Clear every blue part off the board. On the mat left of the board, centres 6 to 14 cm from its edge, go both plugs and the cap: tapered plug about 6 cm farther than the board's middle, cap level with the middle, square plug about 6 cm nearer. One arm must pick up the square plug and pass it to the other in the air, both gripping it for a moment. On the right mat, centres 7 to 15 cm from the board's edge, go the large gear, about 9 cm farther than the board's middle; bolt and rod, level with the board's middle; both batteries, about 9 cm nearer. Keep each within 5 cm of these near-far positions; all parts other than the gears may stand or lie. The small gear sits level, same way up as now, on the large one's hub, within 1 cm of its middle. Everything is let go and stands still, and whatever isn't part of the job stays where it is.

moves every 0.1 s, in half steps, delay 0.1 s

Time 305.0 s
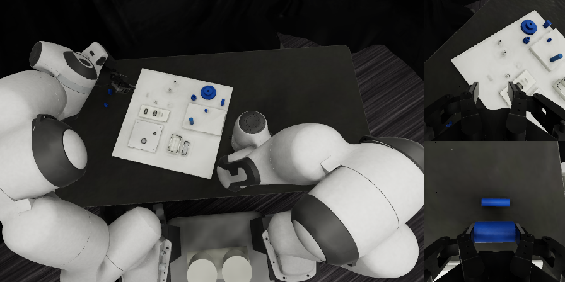C573 R525764316500600499477499403057e553608261 L424740377548585520561484422046e421616273

R506528496 L500502504
R504520496 L500502504
R502520496 L500502504
R502520498 L500502504
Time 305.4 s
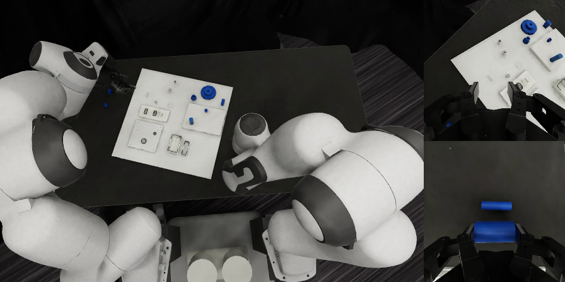C573 R525767315501600499477499403057e554608266 L424740378548585520561484422046e421616273

R504516500 L500502504
R504512500 L500502504
R502508502 L500502504
R502504502 L500502504
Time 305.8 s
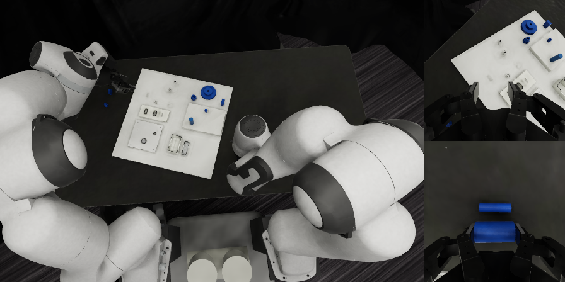C573 R525768315500600499477499403057e555609269 L424740378548585520561484422046e421616273

R502502504 L500502504
R502502504 L500502504
L500502504
L500502504
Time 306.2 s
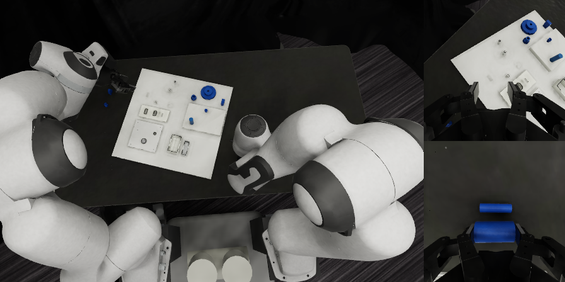C573 R526768315500600499477499403057e555609270 L424740378548585520561484422046e421617274

L500502504
L500500504
hold
hold
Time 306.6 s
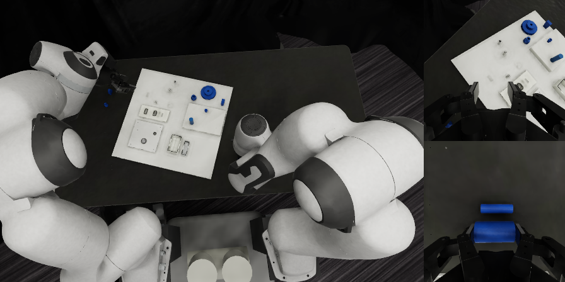C573 R526769315500600498476498403057e556609271 L424740378548585520561484422046e421617274

hold
hold
hold
hold
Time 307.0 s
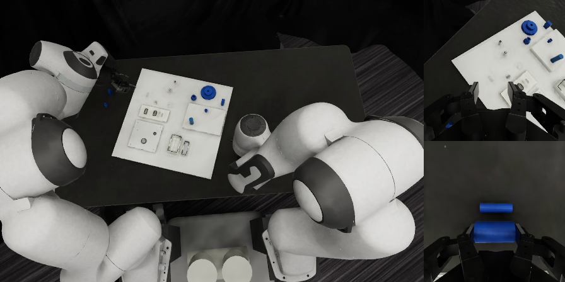C573 R525769315500600498476498403057e556609271 L424740378548585520561484422046e420617274

hold
R502500500500500500521
R500500500500500500521
R500500500500500500521
R500500500500500500515
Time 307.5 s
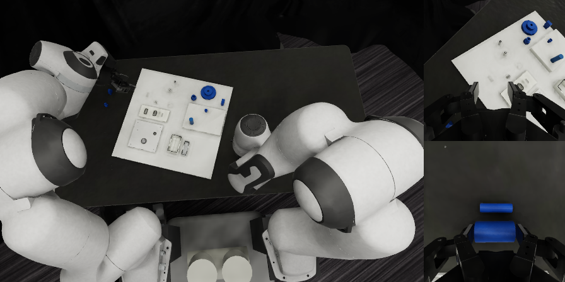C573 R525769315500600498476498403072e555609271 L424740378548585520561484422046e420617274

R500488500500500500506
R500478500
R502446504
R507418511
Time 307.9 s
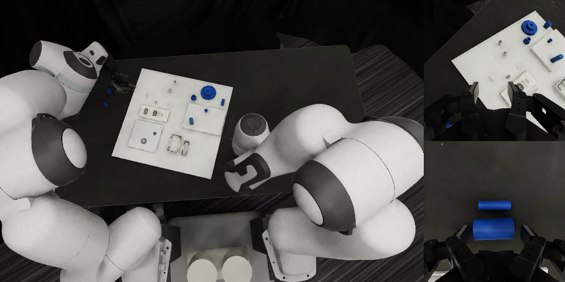C573 R524768315498600497474497404078e554609267 L424740378548585520561484422046e420617274

R501416538502494496460
R489424563506494496460
R482440577504494498461
R488464557500496500471
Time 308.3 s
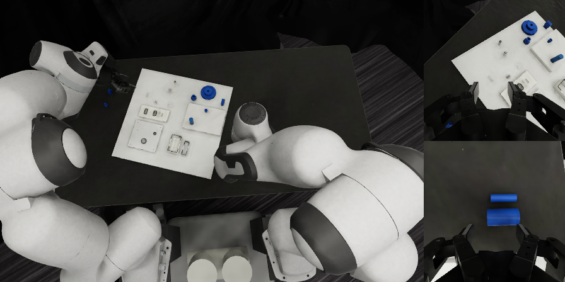C573 R523757323500600500475500403056e553607257 L424740378548585520561484422046e420617274

R487484563498498500481
R483496569496498500490
R474504580
R473510564492500501500
